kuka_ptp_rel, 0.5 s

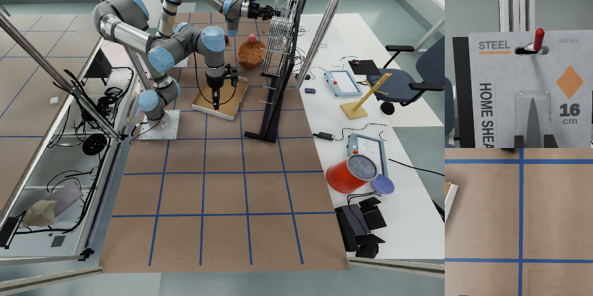R joints 53 -103 99 -87 -89 -37, 402 -504 357, 0 0 -100, 1 -100 0, 88. L joints -102 -117 -92 28 85 -1, 759 58 475, 96 -28 -1, -28 -96 0, 16. Camera 433 -1113 997, -1 48 -87, 100 -1 -1

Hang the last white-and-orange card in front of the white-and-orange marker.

L: PTP_REL {A1 0.01, A2 -0.02, A3 -0.09, A4 0.04, A5 0.00, A6 -0.05}
L: GRIP(55.9)
